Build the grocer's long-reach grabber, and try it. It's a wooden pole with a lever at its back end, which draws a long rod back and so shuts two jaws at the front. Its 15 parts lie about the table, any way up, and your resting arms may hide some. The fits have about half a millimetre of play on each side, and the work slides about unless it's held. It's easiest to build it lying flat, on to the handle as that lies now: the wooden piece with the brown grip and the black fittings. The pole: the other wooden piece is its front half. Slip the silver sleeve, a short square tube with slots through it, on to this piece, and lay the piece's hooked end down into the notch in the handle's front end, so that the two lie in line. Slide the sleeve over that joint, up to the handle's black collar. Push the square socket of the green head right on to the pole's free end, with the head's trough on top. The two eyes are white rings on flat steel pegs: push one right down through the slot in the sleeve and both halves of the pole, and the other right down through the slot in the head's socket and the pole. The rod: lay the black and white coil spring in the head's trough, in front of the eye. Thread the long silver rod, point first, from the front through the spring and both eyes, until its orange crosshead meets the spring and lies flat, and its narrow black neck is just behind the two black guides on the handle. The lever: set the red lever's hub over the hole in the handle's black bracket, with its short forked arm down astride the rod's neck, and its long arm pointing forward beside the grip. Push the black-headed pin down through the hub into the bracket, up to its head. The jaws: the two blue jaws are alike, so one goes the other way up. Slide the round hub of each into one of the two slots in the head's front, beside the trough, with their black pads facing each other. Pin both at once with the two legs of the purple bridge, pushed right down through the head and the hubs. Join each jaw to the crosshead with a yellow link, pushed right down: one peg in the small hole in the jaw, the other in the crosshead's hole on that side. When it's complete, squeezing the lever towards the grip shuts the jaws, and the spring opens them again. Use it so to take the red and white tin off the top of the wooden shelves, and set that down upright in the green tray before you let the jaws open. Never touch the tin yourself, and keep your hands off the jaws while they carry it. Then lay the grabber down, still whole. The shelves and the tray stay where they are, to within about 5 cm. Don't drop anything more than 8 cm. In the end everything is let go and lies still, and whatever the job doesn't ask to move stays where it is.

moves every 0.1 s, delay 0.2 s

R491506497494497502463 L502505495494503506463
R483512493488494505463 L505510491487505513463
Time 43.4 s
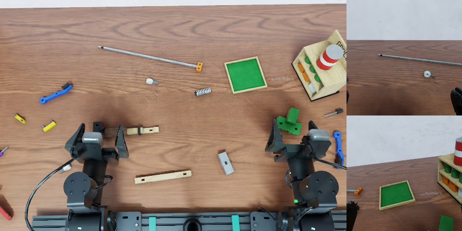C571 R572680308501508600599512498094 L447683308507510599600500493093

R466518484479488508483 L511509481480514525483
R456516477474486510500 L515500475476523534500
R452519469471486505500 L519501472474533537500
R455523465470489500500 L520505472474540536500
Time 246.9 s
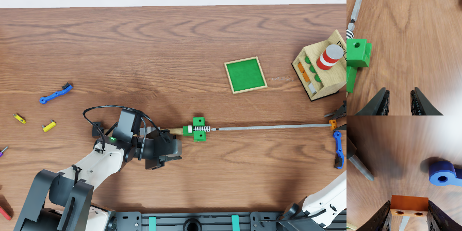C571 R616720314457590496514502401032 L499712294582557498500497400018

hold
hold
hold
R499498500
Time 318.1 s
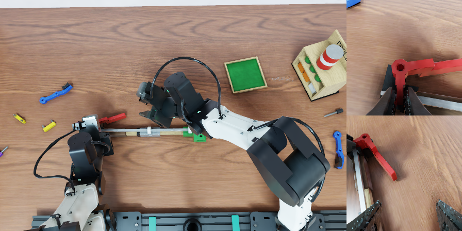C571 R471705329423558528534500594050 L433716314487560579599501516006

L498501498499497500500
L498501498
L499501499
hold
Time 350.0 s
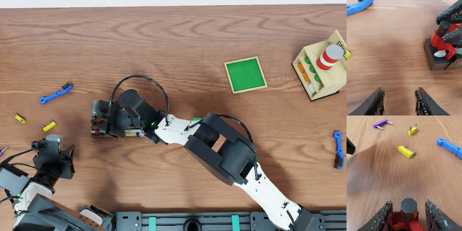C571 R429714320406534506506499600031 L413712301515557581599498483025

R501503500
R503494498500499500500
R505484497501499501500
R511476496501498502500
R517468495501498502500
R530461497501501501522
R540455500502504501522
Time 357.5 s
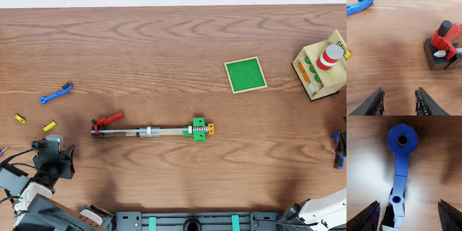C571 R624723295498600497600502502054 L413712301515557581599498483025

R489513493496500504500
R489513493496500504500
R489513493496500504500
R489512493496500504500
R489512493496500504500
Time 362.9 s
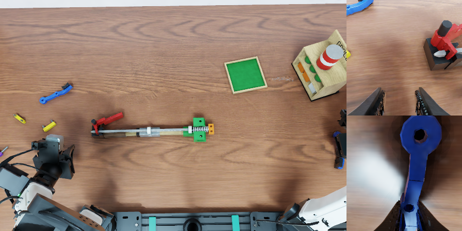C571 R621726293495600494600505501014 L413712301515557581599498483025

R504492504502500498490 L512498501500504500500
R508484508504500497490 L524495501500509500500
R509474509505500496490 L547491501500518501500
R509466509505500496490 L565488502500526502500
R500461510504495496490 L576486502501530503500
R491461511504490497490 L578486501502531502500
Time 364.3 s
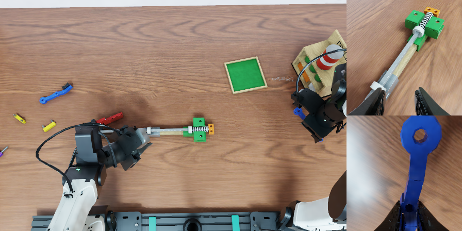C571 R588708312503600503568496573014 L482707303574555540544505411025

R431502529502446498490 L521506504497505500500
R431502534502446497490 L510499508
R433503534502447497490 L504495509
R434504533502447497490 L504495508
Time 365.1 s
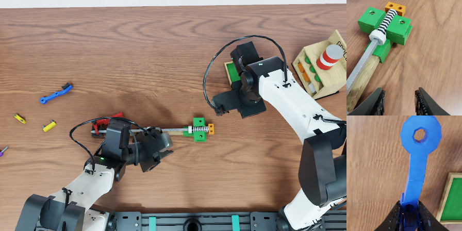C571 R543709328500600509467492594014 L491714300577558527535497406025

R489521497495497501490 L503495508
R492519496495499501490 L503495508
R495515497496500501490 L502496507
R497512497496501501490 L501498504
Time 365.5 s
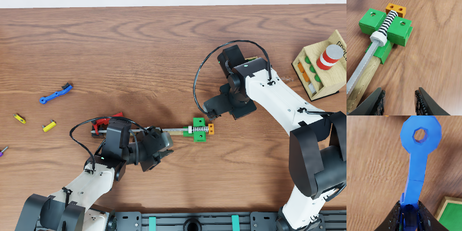C571 R539713329500600507461494592014 L491713301577558527535498406025

R498511496496501501490 L501499502
R498511497496501501490
R498511497496501501490
R498510497496501501490
R498510497496501501490
R498510497496501501490
R498510497496501501490
R498510497496501501490
R498509497496501501490
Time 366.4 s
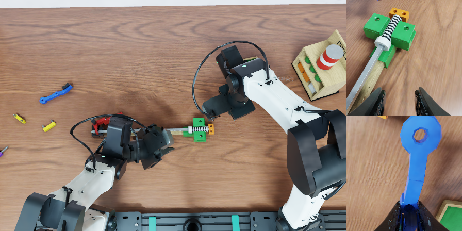C571 R539714329500600507461494592014 L492712302577558528535499406025

R498507498497501501490
R498503499
R498501500
R498501500
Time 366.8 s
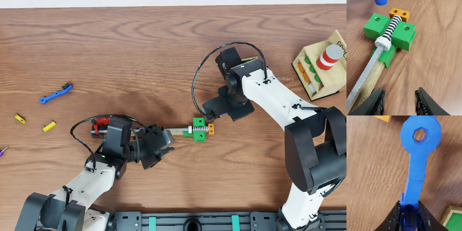C571 R539716328500600504461496592014 L492712302577558528535499406025

R498501500
R498501500
R498501500
hold
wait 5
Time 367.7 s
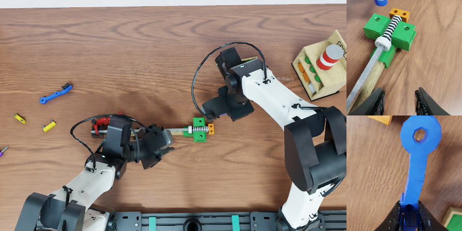C571 R538716328500600503461497592014 L492712302577558528535499406025

hold
R498501501
R497502500
R495503499500501500490
R494504498
R494506498500503500490
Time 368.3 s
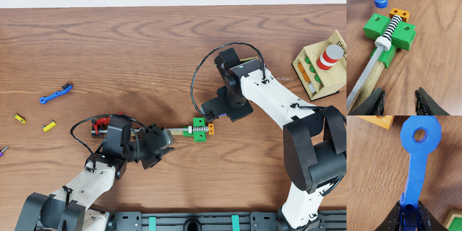C571 R537717327500600503461497592014 L492712302577558528535499406025

R496504499
R498505498
R498505498
R498504498
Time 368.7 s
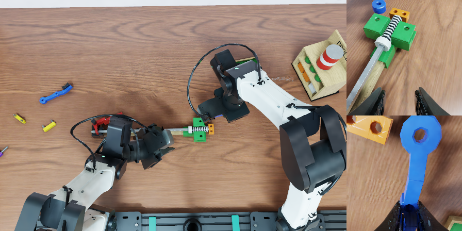C571 R535718327500600503463497593014 L492712302577558528535499406025

R500503497
R501503497
R502503498
R502503498
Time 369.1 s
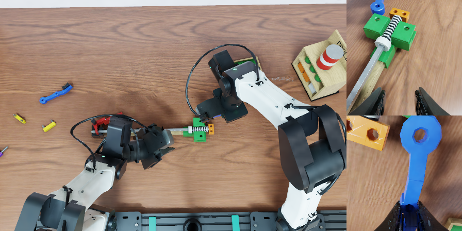C571 R535718327499600503464497593014 L492712302577558528535499406025

R502503498
R502503498
R502503498
R502503497
R502503497
R502503497
R502503497
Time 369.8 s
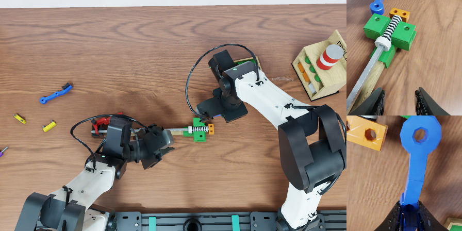C571 R534718327499600504464496593014 L492712302577558528535499406025

R502503497
R502503497
R502503497
R502503497
R502502497
R501501498
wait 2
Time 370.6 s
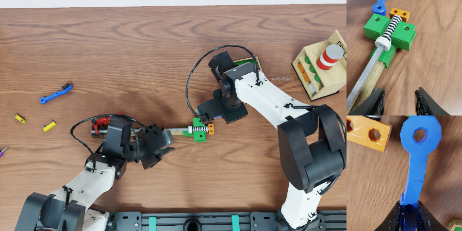C571 R535719326500600503464497593014 L492712302577558528535499406025

hold
R501501500
R500502500
R500504499499501499490
R500505499
R500505499499502499490
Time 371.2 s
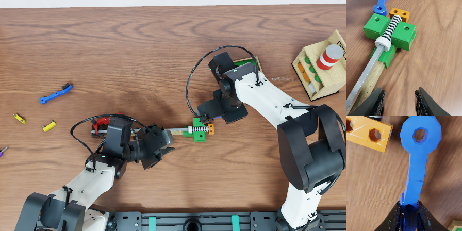C571 R535719326500600503464497593014 L492712302577558528535499406025

R500504500
R500502500
hold
hold
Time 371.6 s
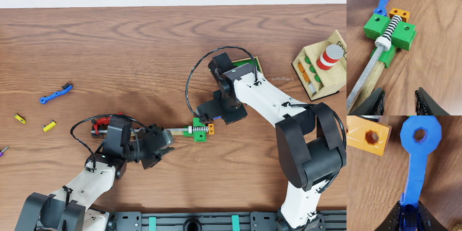C571 R535721326500600502465498594014 L492712302577558528535499406025

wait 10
R499501499
R498501498
R495501497
R494501497
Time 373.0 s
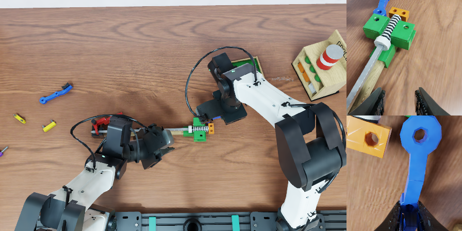C571 R535721326500600502466498594014 L492712302577558528535499406025

R492501496501500500490
R491501495
R493501495
R491501494
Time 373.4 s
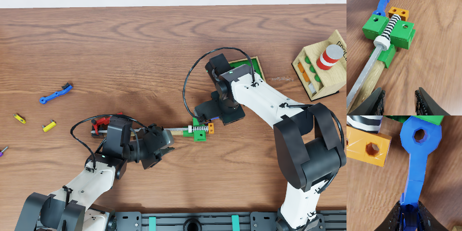C571 R533721326501600503466497594014 L492712302577558528535499406025

R489501493500499502490
R490501493
R489501493
R489500492500499502490
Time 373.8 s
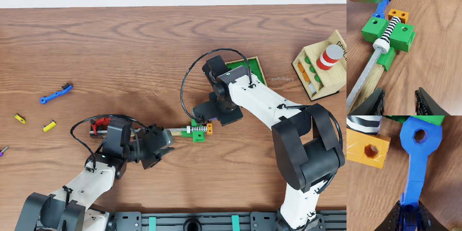C571 R532721326501600504466496594015 L492712302577558528535499406025

R489500492
R490499492
R493498494
R494498495
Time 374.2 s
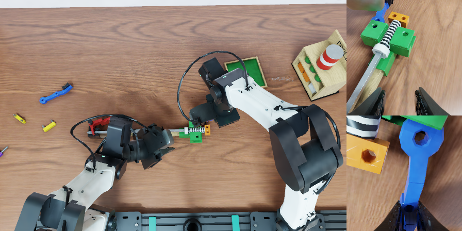C571 R530722325501600505466496594015 L492712302577558528535499406025

R495498495
R495498495
R495498495
R495498495
R495498495
R496498495
R496498496
R496498496
R496497497
R497497498
R497497499
R497497499500499501490
R497497499
R497497499
R497497500
R497497500
R497497500
R497497500
R497497500
R497497500
R497497500
R497492501502500502490
R496488503503500503490
R496488502503500503490
R497488502502500502490
R498489502502500502490
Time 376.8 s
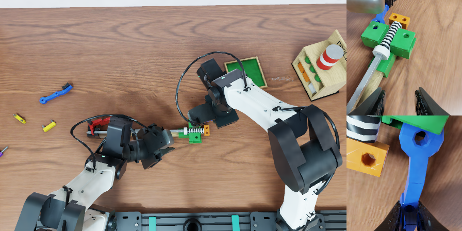C571 R529722324501600505465496594014 L492712302577558528535499406026

R497488504503500503490
R498491503502500502490
R499494502
R499497502500500501490
R500498500
R500497501
R499497501
R500497501
R500497502
R500497501
R500497501
R499497501
R499497501
R500498501
R500497501
R500497501
R500498501
R500497502
R500497501
R500498501
R500497501
R500497501
R500498501
R500497501
R500497502
R500497501
R500497502
R500497502
R500497501
R500497502
R498496501
R497494501501500501490
R495494500
R492494499
R491494498
R490494498
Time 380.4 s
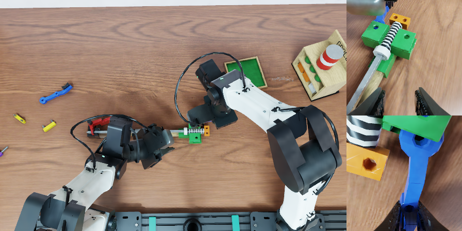C571 R528722324501600505465496594014 L492712302577558528535499406026

R490494498502501502490
R489494497
R491497496500501502490
R494499496
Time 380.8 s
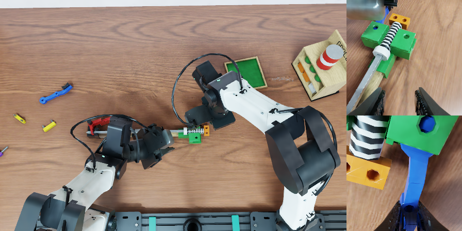C571 R526722323502600506465495594014 L492712302577558528535499406026

R496499498
R497499498
R497499498
R497499498
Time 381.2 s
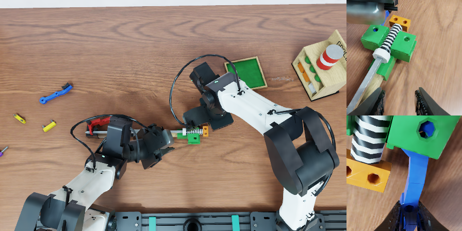C571 R525722323502600506465495594014 L492712302577558528535499406026

R497499498
R498499498
R498499498
R498499498
R498499499
R498499498
R498499499
R498499499
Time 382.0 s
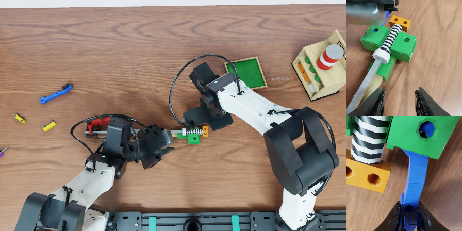C571 R525722322501600505466495594014 L492712302577558528535499406026

R498499499
R498499499
R499499499
R499499499
R498496500
R498493501501500501490
R497490502502500502490
R497487504503500503490
R497486504504500503490
R497486504504500503490
R497486505504500503490
R495486506504500503490
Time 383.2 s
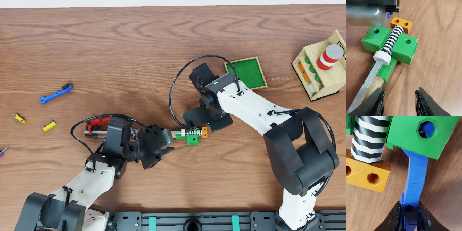C571 R525722321501600505466496594014 L492712302577558528535499406026

R494486506504500503490
R492486506504500503490
R492486506505500503490
R494489506504500503490
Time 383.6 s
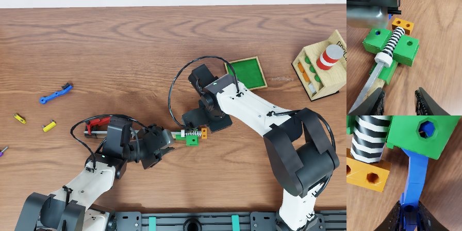C571 R524722321501600505466496594014 L492712302577558528535499406026

R497492507503500502490
R498495507
R499497506502500501490
R499497506
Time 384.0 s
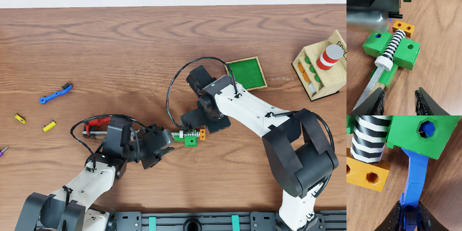C571 R523722320501600505465496594014 L492712302577558528535499406026

R499497506
R499497506
R499497506
R499497506
R499497506
R500497504
R500497504
R500497504
R500497504
R500497504
R500497504
R500497504
R500497504
R500497504
R499497503
R499497503
R499497503
R499497503
R499497503
R499497503
R499497503
R499497503
R499497503
R499498502
hold
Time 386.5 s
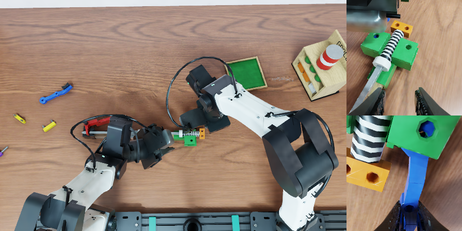C571 R523721321500600506465494594014 L492712302577558528535499406026

hold
hold
R499497500 L491496502500502504523
R498494500501500502490 L482491505500505507523
R499494500501500501490 L465478515504511512511
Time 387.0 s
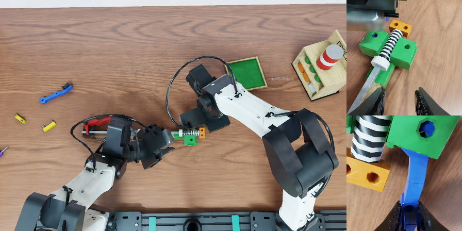C571 R523721322500600507465494593014 L491713300576560525535495406038

R499494499501501500490 L452465525509518516500
R499494499502501499490 L445472530514524518500
R500493500503501498490 L441488531516529520500
R500493500503502498490 L442511524513529522500
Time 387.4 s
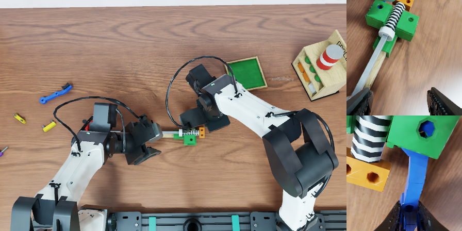C571 R523721322500600507465494593014 L477706304568573512528490404048

R500493499504502497490 L444523521511527522500
R500492499504502496490 L462528513508521517500
R501492499504502496490 L477528507505515512500
R502495499503502496490 L489521502503509507500
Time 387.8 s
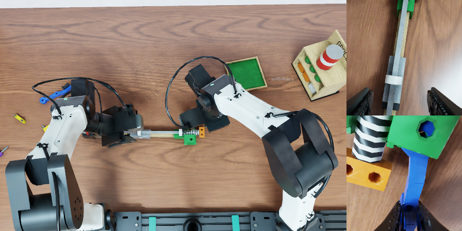C571 R523721322502600508465493594014 L462711312555584503505500400048

R505498498502502495490 L494515501502505504500
R505498498502501496490 L497509499501502502500
R505498498502501496490 L498507496
R505498498501501496490 L498506494
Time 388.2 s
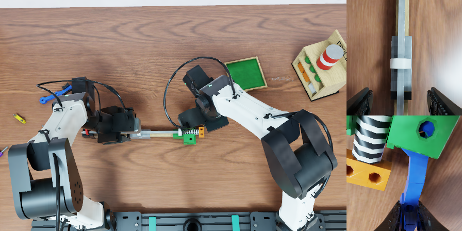C571 R522721322503600509466492594014 L460716314550586503498505400048

R505498498501501496490 L499506493
R505498498501501496490 L499506493
R504499497501501496490 L498506493
R504499497501501496490 L498506493
R504499498501501497490 L498506493
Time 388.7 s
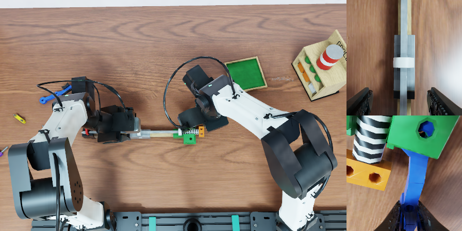C571 R522720323503599510466492594014 L459716314550586504498505400048

R504499498501501497490 L499506493
R504499498501501497490 L499506493
R504499498501501497490 L498506493
R504499498 L498506493
R504499498 L498506493
R504499498 L499506493
R504499498 L499506493
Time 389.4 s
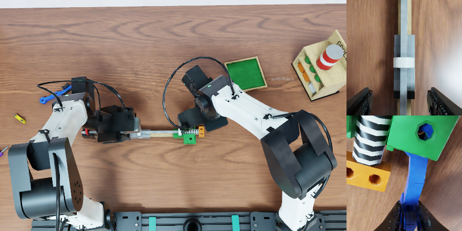C571 R522720322504599510466491594014 L459716314550586504498505400048

R504500498 L498506493
R503500498 L498506493
R502500498 L498506493
R502500498 L499506493
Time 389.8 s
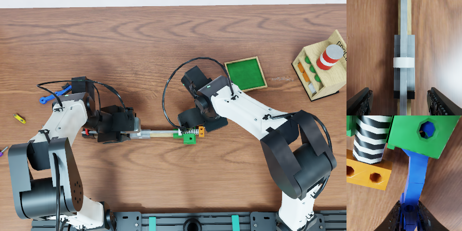C571 R523720323505599511467491594014 L459716314550586504498505400049

R502500498 L499506493
R502500498 L498506493
R502500497 L498506493
R502500498 L498506493
R502501498 L499506493
R502502498 L499506493
R502502498 L498506493
